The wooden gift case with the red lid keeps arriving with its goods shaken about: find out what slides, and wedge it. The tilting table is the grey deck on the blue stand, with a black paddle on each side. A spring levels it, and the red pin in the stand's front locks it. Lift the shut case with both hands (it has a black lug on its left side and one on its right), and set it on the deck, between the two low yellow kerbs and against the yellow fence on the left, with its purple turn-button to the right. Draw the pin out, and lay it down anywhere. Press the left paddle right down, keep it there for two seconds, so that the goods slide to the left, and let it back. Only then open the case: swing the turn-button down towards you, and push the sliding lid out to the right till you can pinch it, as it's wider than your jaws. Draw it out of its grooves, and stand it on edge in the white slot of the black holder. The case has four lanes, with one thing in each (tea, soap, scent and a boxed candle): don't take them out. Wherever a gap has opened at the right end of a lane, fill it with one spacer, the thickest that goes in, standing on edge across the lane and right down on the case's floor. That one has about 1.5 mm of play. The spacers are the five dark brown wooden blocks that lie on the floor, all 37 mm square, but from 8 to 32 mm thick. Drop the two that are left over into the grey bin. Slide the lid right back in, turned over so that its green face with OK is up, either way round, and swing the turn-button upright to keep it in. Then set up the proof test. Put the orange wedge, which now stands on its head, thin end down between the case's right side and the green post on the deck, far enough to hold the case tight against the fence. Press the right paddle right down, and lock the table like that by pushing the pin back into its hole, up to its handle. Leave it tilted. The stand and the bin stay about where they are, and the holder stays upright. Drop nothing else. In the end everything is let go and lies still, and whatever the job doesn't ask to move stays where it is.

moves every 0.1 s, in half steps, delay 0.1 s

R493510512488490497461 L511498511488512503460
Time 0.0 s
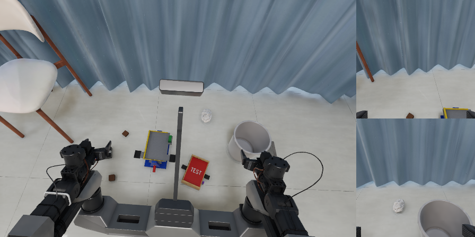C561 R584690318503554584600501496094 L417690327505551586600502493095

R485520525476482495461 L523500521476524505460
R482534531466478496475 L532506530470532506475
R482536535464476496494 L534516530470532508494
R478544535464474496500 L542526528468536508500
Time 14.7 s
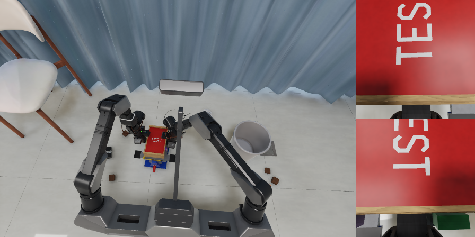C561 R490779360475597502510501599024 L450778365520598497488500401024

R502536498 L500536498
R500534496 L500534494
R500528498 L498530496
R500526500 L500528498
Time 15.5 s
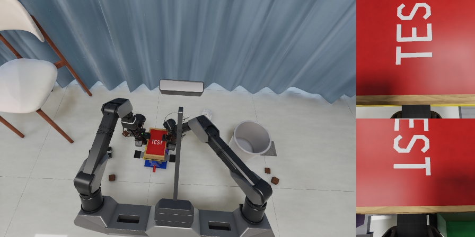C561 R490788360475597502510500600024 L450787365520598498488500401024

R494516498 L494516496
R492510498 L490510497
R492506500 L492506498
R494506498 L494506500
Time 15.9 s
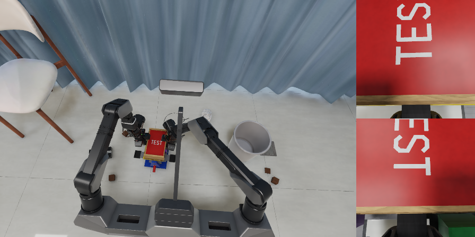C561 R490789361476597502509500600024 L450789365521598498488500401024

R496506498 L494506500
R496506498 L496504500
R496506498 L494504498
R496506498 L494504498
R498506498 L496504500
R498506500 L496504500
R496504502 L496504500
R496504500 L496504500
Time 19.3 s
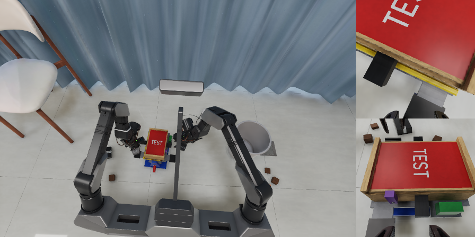C561 R499771356448585505510501599034 L442782350512599505536500407035

R498496504 L501524440496468504500
L507526442496468502500
L509526443496466504500
L517526445496468504500
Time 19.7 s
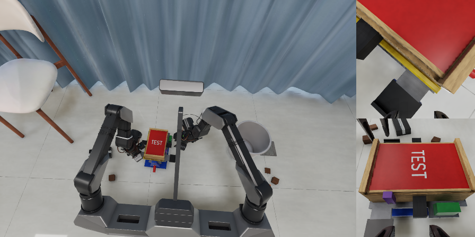C561 R499771357447585505510500599034 L442787341508599507560501420035

L523526447498468502500
L529528450500468500500
L531530452500468500500
L537530454502470500500
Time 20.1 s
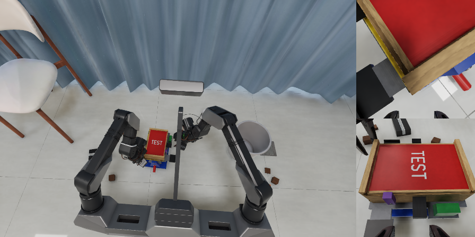C561 R499770357447585505510500599034 L447791333506599510579502439035

L542528458504470498500
L546530461506470498500
L544530467508470498500
L531520476504484496500
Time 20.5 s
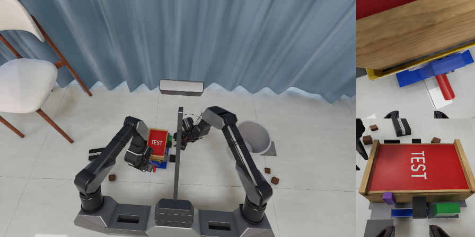C561 R499770357447585505510500599034 L455796327504599516592503461035

L525518479502486496500
L523520487506480498500
L525520487506484498500
L519514485502490498500
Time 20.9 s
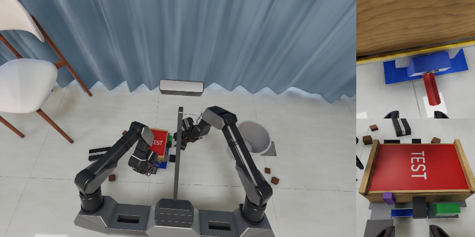C561 R499770357447585505510500599034 L460800324504598520597502474035

L512514491502490498500
L510514495504488498500
L510514495504490500500
L512514493504490500500
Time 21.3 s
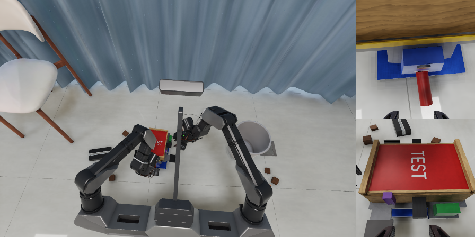C561 R499770357447585505510500599034 L462802322503597522598501483035

L512514493504490498500
L512514493502490498500
L506508494502494500500
L504504498
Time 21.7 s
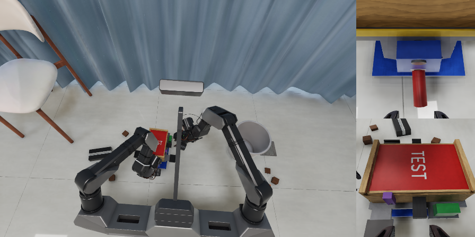C561 R499770357447585505510500599034 L464805322503597524599500490035

hold
hold
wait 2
L502514506
L505526512
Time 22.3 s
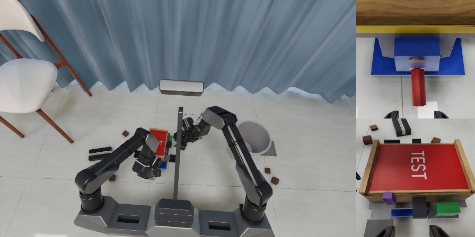C561 R499770357447585505510500599034 L465805322503597525599500490035

L503528512502502500500
L498522508
L496520504
L496518504
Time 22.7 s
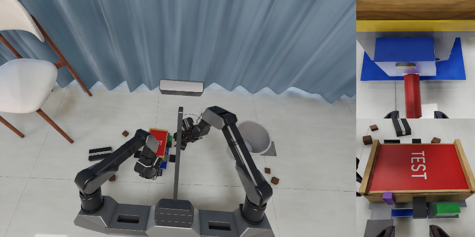C561 R499770357447585505510500599034 L466809323503596526599500489035

L496518504
L496518504
L496518504
L496516504
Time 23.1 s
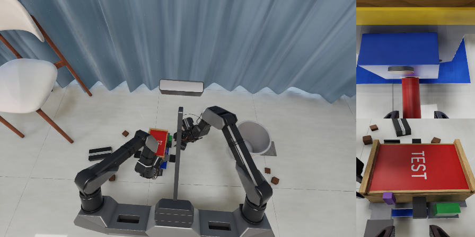C561 R499770357447585505510500599034 L466812324503596527599499489035

L494510500
L496504500
L496502500
L496502500
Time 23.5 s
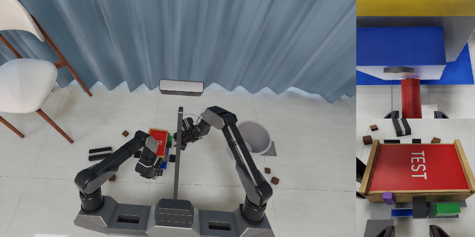C561 R499770357447585505510500599034 L466814325503596526599500489035

hold
hold
hold
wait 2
R500500500500500500467 L500500500500500500465
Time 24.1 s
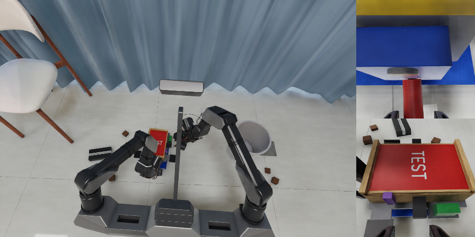C561 R499770357447585505510500599034 L466814325503596526599500489035

R500500500500500500467 L500500500500500500465
R500500500500500500481 L500500500500500500480
L502500500500500500483
L502500500500500500484
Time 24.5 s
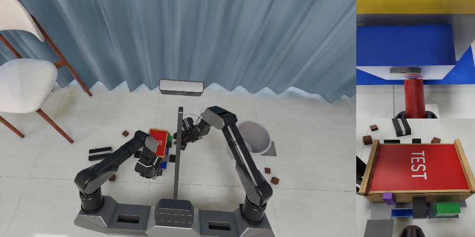C561 R499770357447585505510500599000 L466814325503596526599500489017

L502500500500500500484
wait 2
L499498490
L497498480
L492500468
L491500456
L493498448
L493498450
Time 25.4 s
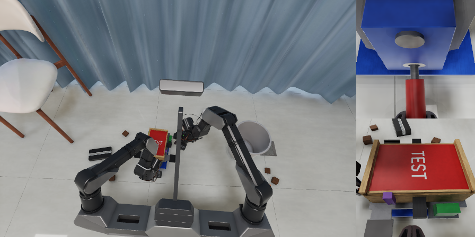C561 R499770357447585505510500599000 L465814321503596527599499490017

L502506466498488500490
L509512481500474500490
L518514493500470502490
L522514495502470500490
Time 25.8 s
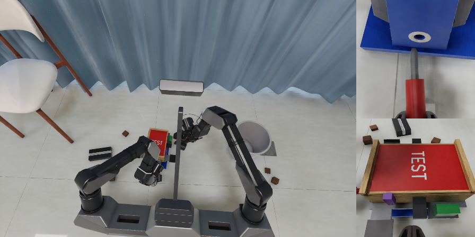C561 R499770357447585505510500599000 L465816315500597526600500503017

L522512497502474500490
L518512495500478500490
L514510497500482500490
L508510500502490500490
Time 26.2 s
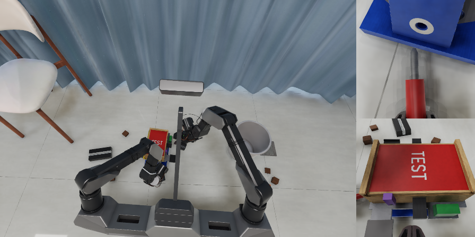C561 R499770357447585505510500599000 L469818314495597525598499522017

L502512500
L498514498
L498512498
L498506498
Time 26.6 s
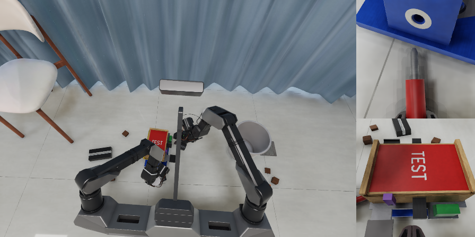C561 R499770357447585505510500599000 L470821314495597526597498524017

hold
hold
hold
L498500498500500502514
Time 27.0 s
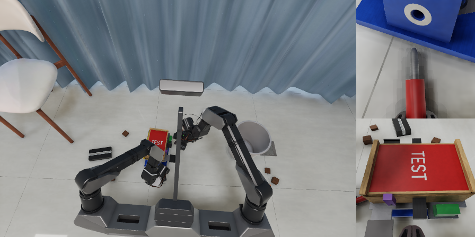C561 R499770357447585505510500599000 L470821314495597526597498524017

L498500498500500500512
L498500500500500500509
hold
hold
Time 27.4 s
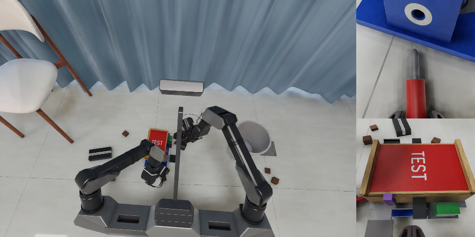C561 R499770357447585505510500599000 L470821314495597526597498524027

hold
L500480500
L500460500
L492452508498516498500
L491452515498532496500
L481456517496534498500
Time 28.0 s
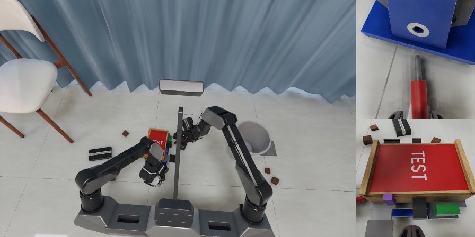C561 R499770357447585505510500599000 L469815314497597525599499515028

L473460520496534498500
L473462524496534498500
L473462524496534498500
L473464526496532498500
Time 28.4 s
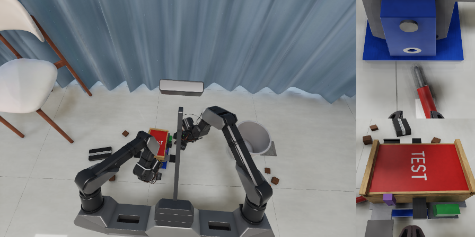C561 R499770357447585505510500599000 L465808317505598521599498487028

L474466528498532498500
L472470528498534496500
L471472526496534496500
L468472528498532498500
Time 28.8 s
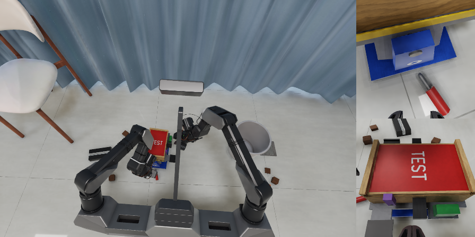C561 R499770357447585505510500599000 L460802321512598516592495460028

L470472528498532496500
L467474526498532496500
L465476526498532496500
L465476526500534494500
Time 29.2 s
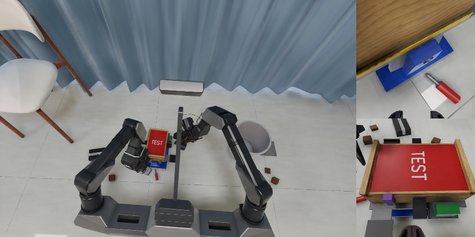C561 R499770357447585505510500599000 L455798325518598510577492437028

L466476528502534494500
L464476528502532494500
L466476528502532494500
L466478530504532492500
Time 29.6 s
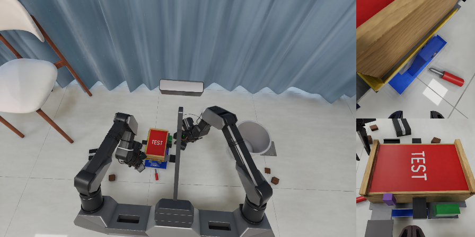C561 R499770357447585505510500599000 L448794329525597505556490418028

L468478532506532492500
L466480536508530492500
L470480540509530489500
L470480544511530489500
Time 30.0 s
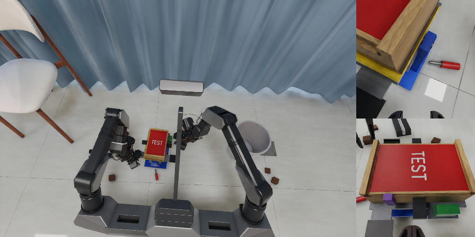C561 R499770357447585505510500599000 L442790333532595499532489406028

L472480544512530491500
L477484545512528491500
L480486543510524491500
L484488539508518494500
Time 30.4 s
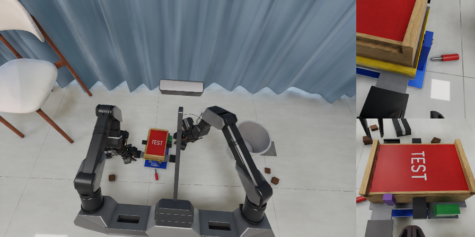C561 R499770357447585505510500599000 L438787339538593497508493401028

L488490533508514496500
L494492528508512498500
L495494522506510498500
L495494522504508496500
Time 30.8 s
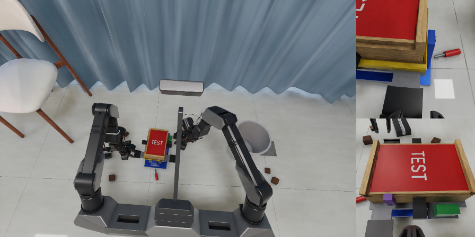C561 R499770357447585505510500599000 L436785343540592496497497400028

L495494520504508498500
L493494522506510498500
L497494518504506498500
L497496514
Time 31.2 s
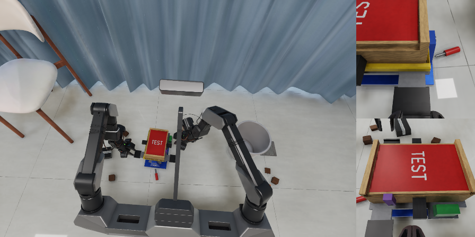C561 R499770357447585505510500599000 L435784346541591495490499401028

L498498506
L498498504
L498498504
L500498504
hold
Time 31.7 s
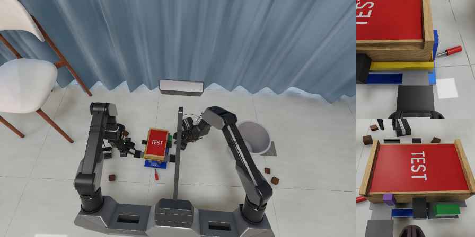C561 R499770357447585505510500599000 L435784347541591496490500401028

hold
hold
hold
L512518499500500498472
L526538499500502498472
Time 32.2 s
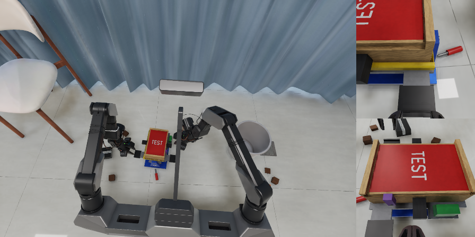C561 R499770357447585505510500599000 L435784348542591496490500401021

L526548495498502498486
L525548489
L510546491
L502546492
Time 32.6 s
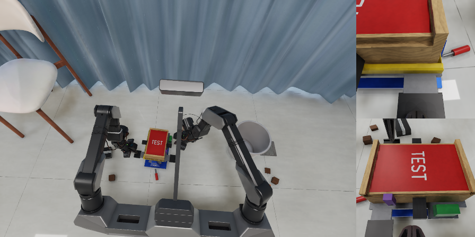C561 R499770357447585505510500599000 L438792348543590496490501401000

L498546494
L498548494
L502548492
L504548492
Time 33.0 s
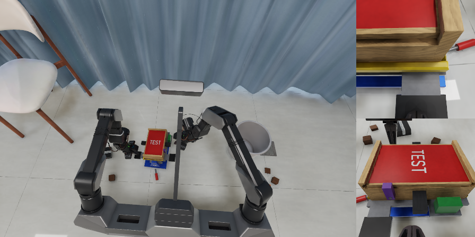C561 R499770357447585505510500599000 L439799348543590496489500401000

L502534492
L502530492
L504528492
L504530492
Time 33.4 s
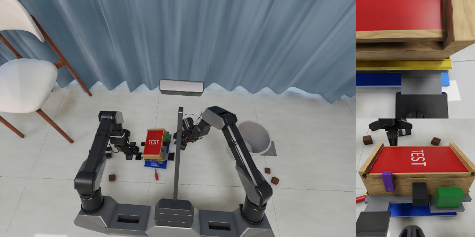C561 R499770357447585505510500599000 L439804348544590496489501401000

L504528492
L506524492
L506524492
L507522490
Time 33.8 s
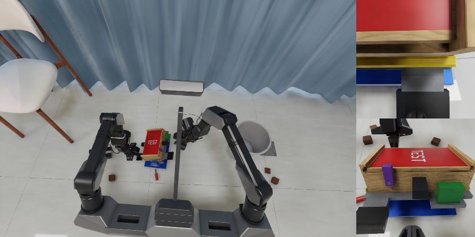C561 R499770357447585505510500599000 L439808348543590496490501401000

L507520490
L505514490
L505512490
L503508490
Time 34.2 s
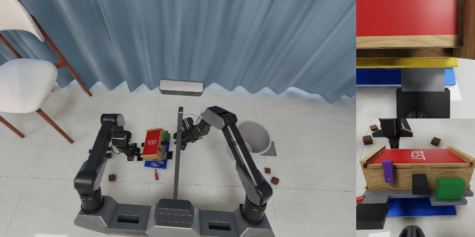C561 R499770357447585505510500599000 L440810348543590496490501401000

L503508490
L503508490
L503508490
L503506490
L504504492
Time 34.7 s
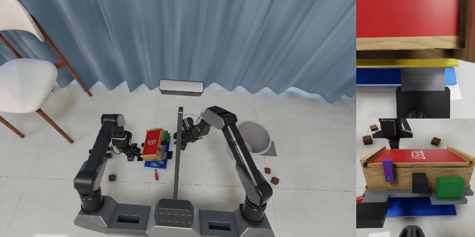C561 R499770357447585505510500599000 L440810348543590497490501401000

L504504492
L504504492
L504504492
L504504492
L504504492
L504502492
L504502492
L504504492
L504504492
L504504492
L504504492
L504502492
L504502492
L504504492
L504504492
L504502492
L504504492
L504504492
L504502492
L504502492
L504504492
L504504492
L504502492
L504502492
L504504492
L504504492
L504502492
L504504492
L504504492
L503496486
L505488480496500500500
L501474482
L499464488
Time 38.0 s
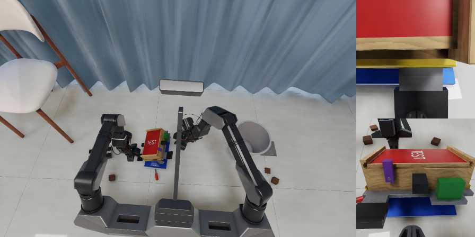C561 R499770357447585505510500599000 L439809347542591497490501401000

L500458498
L498454504
L498454504
L498456508
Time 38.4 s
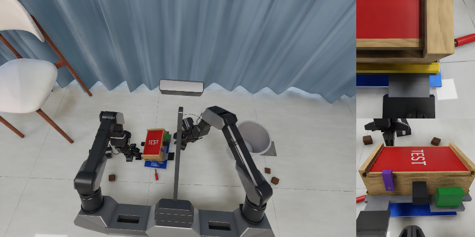C561 R499770357447585505510500599000 L439803345542591494490498401000

R486506495 L500460508
R469512492500500498500 L502464508
R459516486 L504462506
R457518482500498498500 L506462506
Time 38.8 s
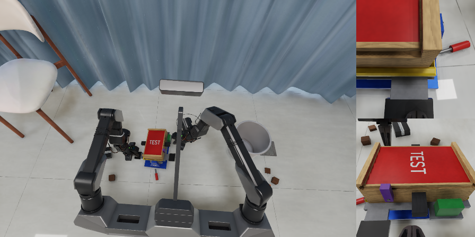C561 R496771357447585506511500599000 L439797345542591494490498401000

R459518482 L513458523503502510500
R457518482500500498500 L518454539501502520500
R473512488 L529444552505502524500
R487508491 L528440563507502526500
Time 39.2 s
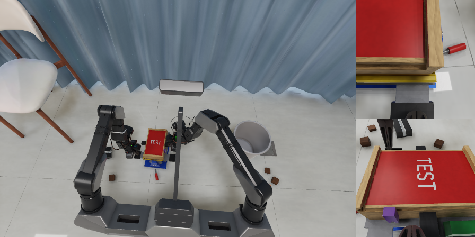C561 R489774354448585506511499599000 L441791347531595492490495401000

R498504496 L523456545507502514500
L521462545509502512500
L512466537507500518500
L520464541507500516500
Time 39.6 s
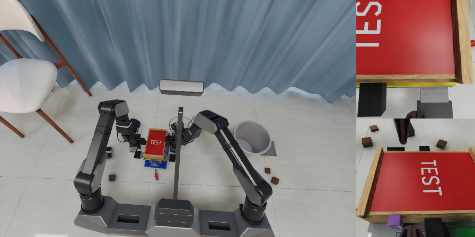C561 R488774353448585505510500599000 L444784354517598494489496401000

L518474531506500506500
L512480527504500506500
L505484526505500510500
L512484527504500506500
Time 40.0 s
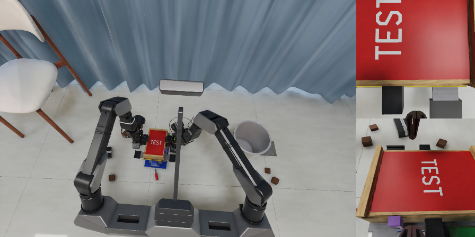C561 R488774353448585505510500599000 L446780359508600496489497401000

L511484523504500504500
L505486522504500506500
L507486522504500506500
L507486522504498504500
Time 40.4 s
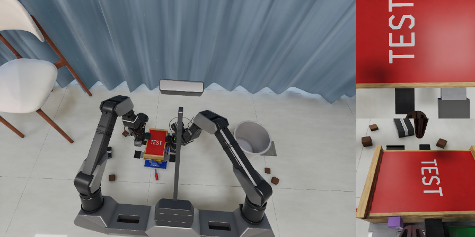C561 R488774353448585505510500599000 L447779362503600498489498401000

L507486520504498504500
L505490514
L505492510
L500494506
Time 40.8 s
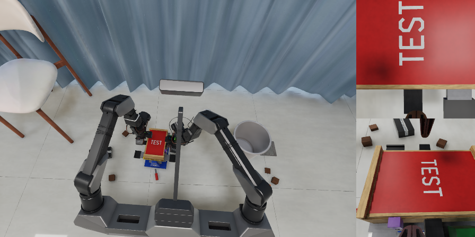C561 R488774353448585505510500599000 L449778364501600499489499401000

L498494506
L498494506
L498494506
L498496504
hold
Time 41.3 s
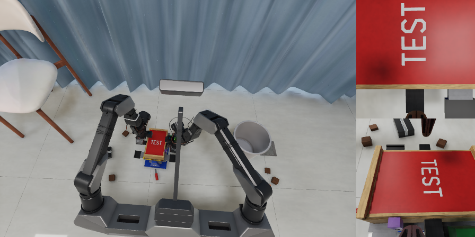C561 R488774353448585506510500599000 L449777364501600500489500401000

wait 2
R492524500 L502504500
R486550499498498498500 L506510500
R489548475 L506514500
R495532452 L506518498
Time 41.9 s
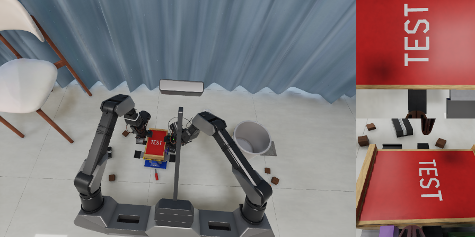C561 R486778354448585506511499599000 L449778365501600500490500401000

R499518448 L506518498
R497510450 L508518500
R499514454 L506512500
R500520458 L506506498
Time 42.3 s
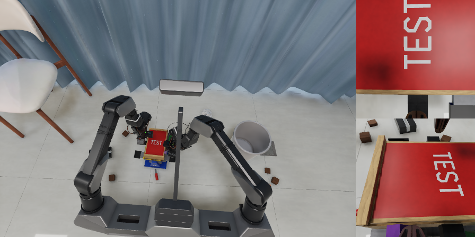C561 R485781349448585507511498599000 L450780365501600500490500400000

R502526468 L504502498
R505528476 L504502498
R505522482
R503514488
